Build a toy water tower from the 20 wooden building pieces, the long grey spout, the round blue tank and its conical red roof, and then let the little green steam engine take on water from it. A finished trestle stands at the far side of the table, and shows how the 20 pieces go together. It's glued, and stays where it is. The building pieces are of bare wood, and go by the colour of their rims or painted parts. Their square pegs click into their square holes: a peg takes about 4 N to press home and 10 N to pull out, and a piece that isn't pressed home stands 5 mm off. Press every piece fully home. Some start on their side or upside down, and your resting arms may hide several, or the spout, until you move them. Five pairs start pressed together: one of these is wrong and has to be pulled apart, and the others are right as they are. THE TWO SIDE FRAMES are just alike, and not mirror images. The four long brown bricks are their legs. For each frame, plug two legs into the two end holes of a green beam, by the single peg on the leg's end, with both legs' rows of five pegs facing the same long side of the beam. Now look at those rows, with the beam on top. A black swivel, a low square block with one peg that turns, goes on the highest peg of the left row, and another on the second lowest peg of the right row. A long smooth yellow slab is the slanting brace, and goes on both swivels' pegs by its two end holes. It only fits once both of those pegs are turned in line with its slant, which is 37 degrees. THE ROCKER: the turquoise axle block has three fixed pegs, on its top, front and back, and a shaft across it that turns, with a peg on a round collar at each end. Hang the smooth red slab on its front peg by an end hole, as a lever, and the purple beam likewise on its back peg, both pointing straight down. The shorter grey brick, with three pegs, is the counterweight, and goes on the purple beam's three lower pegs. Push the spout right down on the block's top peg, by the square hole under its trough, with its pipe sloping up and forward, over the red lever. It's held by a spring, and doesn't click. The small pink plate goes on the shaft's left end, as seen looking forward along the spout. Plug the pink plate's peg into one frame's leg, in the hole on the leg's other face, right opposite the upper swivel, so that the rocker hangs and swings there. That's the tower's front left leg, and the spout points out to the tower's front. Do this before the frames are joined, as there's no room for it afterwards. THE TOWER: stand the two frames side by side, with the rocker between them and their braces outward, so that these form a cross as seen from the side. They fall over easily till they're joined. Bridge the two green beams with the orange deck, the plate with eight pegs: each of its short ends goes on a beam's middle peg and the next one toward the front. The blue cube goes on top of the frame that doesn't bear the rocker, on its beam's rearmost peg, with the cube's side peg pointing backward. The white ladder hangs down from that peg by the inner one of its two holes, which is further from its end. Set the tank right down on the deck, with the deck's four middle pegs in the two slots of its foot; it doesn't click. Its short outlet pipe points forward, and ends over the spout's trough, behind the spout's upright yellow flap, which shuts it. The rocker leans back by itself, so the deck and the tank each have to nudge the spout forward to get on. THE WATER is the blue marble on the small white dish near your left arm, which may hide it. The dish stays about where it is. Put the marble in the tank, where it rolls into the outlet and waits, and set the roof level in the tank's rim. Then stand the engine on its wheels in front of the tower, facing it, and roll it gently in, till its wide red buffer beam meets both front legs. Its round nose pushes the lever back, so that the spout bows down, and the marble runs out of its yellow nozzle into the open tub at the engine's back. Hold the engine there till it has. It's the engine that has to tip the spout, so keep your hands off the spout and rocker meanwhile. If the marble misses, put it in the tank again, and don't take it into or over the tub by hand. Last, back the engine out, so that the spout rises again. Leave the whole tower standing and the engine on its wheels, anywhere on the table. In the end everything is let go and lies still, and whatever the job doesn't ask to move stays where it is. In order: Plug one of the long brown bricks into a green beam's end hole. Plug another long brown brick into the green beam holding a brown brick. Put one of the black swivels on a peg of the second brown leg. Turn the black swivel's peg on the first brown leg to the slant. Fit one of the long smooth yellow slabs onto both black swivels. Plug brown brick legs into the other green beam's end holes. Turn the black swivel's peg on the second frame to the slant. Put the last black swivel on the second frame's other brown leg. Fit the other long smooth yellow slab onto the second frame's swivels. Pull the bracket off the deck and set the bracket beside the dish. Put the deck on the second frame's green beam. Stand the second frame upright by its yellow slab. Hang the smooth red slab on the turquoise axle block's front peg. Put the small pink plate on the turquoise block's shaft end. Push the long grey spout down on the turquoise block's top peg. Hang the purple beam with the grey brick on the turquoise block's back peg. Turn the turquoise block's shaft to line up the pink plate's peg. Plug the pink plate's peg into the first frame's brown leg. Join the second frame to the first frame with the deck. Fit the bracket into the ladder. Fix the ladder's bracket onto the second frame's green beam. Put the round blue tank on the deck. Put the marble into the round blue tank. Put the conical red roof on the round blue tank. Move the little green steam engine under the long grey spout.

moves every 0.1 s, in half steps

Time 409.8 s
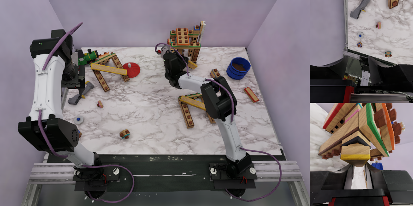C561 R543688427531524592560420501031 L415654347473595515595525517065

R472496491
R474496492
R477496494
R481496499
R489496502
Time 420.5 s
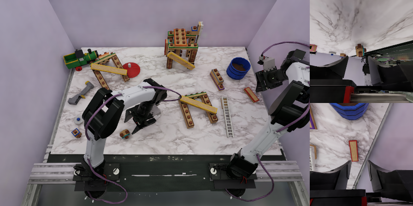C561 R642694381490591541593494535054 L472700327464591478559504419065

R472534481491494513500 L496496473488502504500
R476530482491494511500 L495494475488502504500
R483522486493496507500 L493494478489502505500
R491510489495498504500 L493494486492500504500
R494502491 L494496491
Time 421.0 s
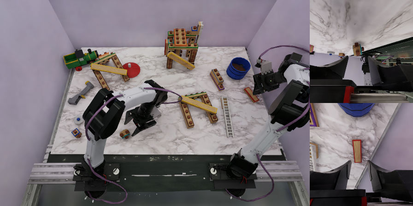C561 R640698380486591539593499537054 L472699324463590475558501419065

R496498492 L496498495
R496498495
R498498496
hold
hold
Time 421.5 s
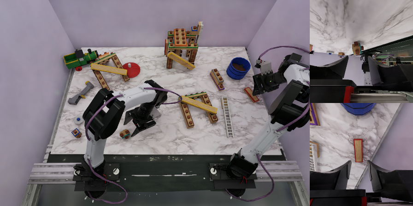C561 R639698379485592537593500537054 L472699324463589474558501419065

R502496501
R502496501
R502496501
R502496501
R502496501
R502496501
R502496501
R502496501
R502496501
R502496501
R502496501
R497514505500498500500 L491514496507502507500
R491530506502496501500 L481528489511502512500
R491532506 L482528491513500513500
R492538509 L487528498516498508500
R496534517504494498500 L492524509518498505500
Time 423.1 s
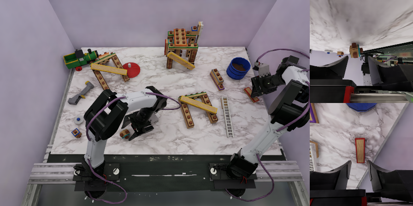C561 R638701377484592536593502538054 L468703320456586475557505418065

R497534519506494499500 L488526507518498505500
R498532518503494499500 L493518507517500504500
R499534516 L496516509514498500500
R499536516 L498512511514498497500
R497538515 L494512508511498498500
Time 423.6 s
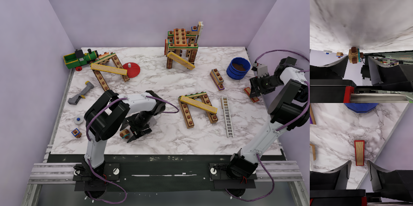C561 R638704379484592537592500538054 L466707318453585477556509418065

R497538512 L492512509509498497500
R497540512 L492510509509498497500
R498536511 L495508511511498495500
R498530511 L498502513511498495500
R496526509 L500500514511498495500
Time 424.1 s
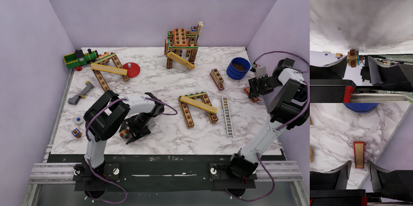C561 R638706379484592537592500539054 L465709317453585477556509418065

R497522508 L500498514509498497500
R496522507 L500498514509498497500
R497520505 L500498514509498497500
R496514502 L500498514509498497500
R498504503 L499498512508498498500
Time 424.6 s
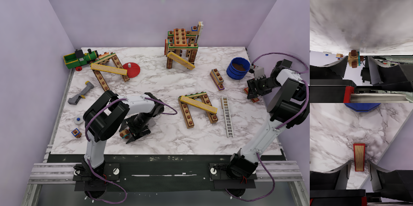C561 R638709380484592536592501540054 L465709319454586480556511418065

L500496507
R499496502 L501496503
R499496502
hold
R499498502500502500460 L500498500498500499460
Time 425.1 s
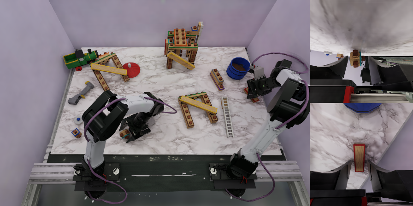C561 R637709380483592537592501540048 L465709319454587481557513419059

R500498500500502500460 L500498500498500499460
R500498500500502500460 L500498500498500499460
R500498500500502500470 L501498498498500499460
R500498500500502500470 L501498498498502499460
R500498500500502500470 L501498498498502499460
